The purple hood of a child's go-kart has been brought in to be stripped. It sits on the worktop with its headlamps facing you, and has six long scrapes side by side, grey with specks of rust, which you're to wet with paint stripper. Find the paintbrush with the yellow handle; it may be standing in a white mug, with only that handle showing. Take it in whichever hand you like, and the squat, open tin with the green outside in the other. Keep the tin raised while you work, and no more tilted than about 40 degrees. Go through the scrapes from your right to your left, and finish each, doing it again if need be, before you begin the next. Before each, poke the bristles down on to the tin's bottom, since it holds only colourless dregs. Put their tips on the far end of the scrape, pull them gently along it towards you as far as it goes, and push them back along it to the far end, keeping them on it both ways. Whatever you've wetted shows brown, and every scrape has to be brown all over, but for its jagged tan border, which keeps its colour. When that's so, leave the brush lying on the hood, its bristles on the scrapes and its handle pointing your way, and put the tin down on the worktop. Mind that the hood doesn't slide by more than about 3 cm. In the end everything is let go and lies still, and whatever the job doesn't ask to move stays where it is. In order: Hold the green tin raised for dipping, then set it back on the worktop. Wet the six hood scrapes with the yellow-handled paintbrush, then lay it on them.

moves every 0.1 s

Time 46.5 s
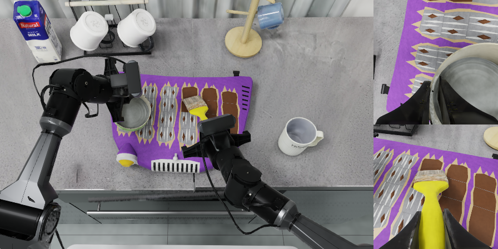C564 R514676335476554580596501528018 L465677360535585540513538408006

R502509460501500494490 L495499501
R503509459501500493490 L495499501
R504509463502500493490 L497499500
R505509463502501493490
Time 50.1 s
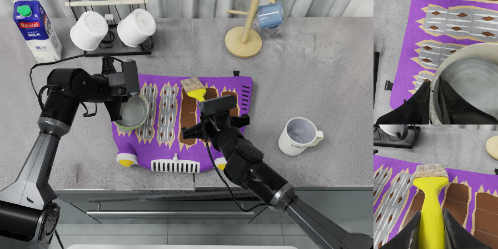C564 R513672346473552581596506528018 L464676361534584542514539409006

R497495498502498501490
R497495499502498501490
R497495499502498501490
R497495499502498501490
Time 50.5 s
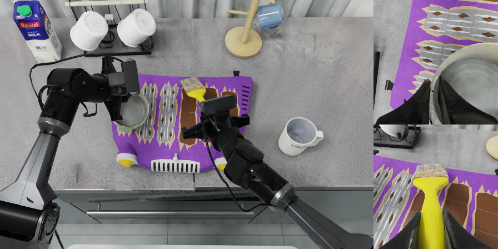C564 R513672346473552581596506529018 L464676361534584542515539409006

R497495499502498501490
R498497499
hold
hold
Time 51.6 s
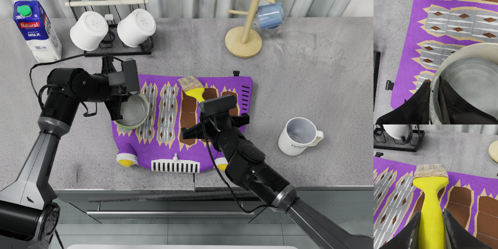C564 R512670345471551581595505531018 L464676361534584542515539409006

R492481477499492494490
R489472471499489494490
R487471472499488494490
R486470471498486494490
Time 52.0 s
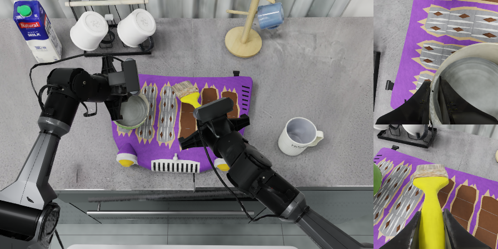C564 R509662338466554577591499541018 L464676361534584542515539409006

R485470470497484494490
R486473473497484494490
R481475473497482494490
R477476473496479494490
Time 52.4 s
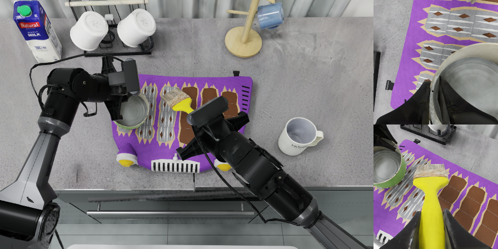C564 R506653329458560568583494555018 L464676361534584542515539409006

R468482476496477494490
R461491481495476494490
R456503491495478495490
R455510497496481497490
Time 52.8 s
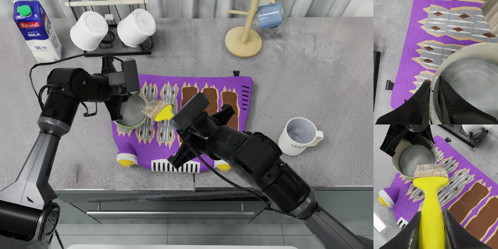C564 R497650325449566555568491573018 L464676361534584542515539409006

R459516507498487500490
R463518515499493503490
R466519519500496505490
R466521520500497506490 L501498499
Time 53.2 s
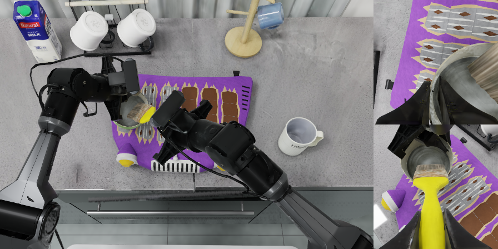C564 R487657330447568551562490578018 L464676361534584542515539409006

R472519517500498506490
R478519514500499506490
R486510507499499505490
R492500500499499505490
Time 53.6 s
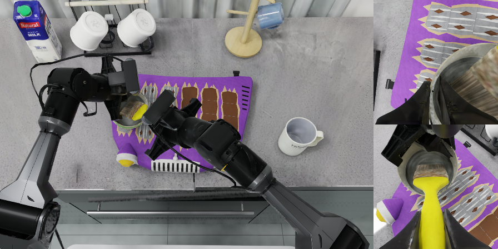C564 R483662334445566551562490578018 L463676362533584542515539409006

R497492495498499504490 L501498498
R500485491498499503490 L501498498
R508477483498499503490 L501499498
R515469477498499503490
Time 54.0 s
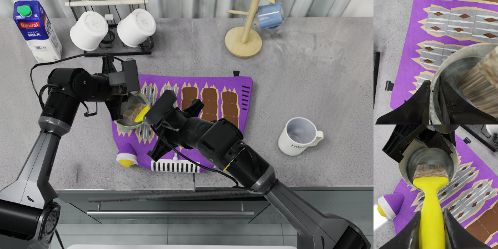C564 R486661332447569550561491578018 L464676361534584542515539409006

R518463473499498504490
R519461472500498504490
R520470482500503504490 L499501500
R522479493500507505490
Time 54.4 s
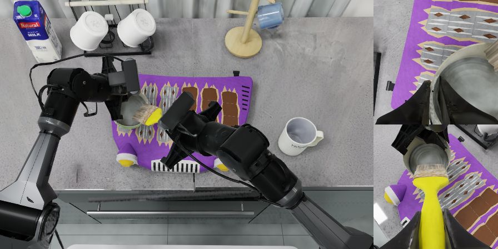C564 R494651325448568552563490577018 L464675361534584542515540409006

R522491505500513506490 L494501499500499500495
R521500512500517506490 L489501499
R514511521499519505490 L483501498500497499495
R507516526500520505490 L477502499500496499495
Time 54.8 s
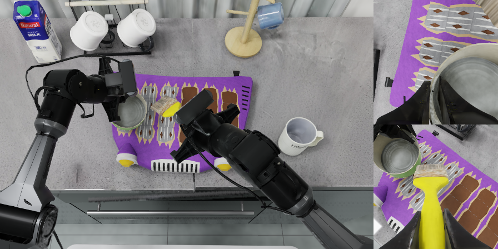C564 R502652329458567561577491563018 L462676360534584542517539409006

R498518529501518506490 L476503499500496499495
R490522530501515505490 L478503500501496500495
R485524531500513505490 L482503500501497500495
R483525529500512504490 L485502500501497500495
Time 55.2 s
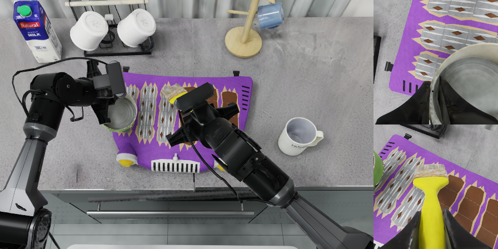C564 R503659338469565569588494546018 L455676359533584544520539410006

R485525527501511504490 L487502501
R486523526502510504490 L488503501500498500495
R489524517502507504490 L488503501
R493527509502505503490 L489503501500498499495
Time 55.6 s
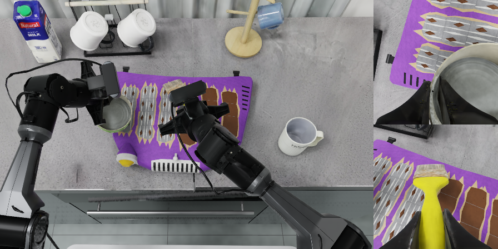C564 R501667346476564573594496535018 L452676359532584544522539411006

R497528500501503502490 L489503500
R499526496 L489503501500498499495
R500518488501500499490 L491503501
R501509480500500498490 L493503502
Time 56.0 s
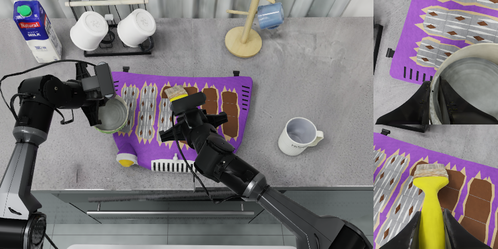C564 R501675344477562575594496533018 L449676358532584545524539411006

R502509469499500496490 L495503502
R503510462498500495490 L497503502
R505510459498501495490 L497503502
R506511459498501494490 L497503502
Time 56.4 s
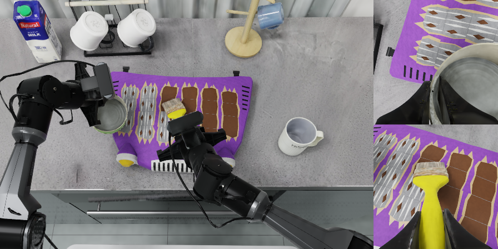C564 R500676332476563574594494535018 L449676358532584545524539411006

R507511460498502493490 L497503502
R508512460499502492490 L498502502
R509512461500502492490 L499502502
R509512462500502492490
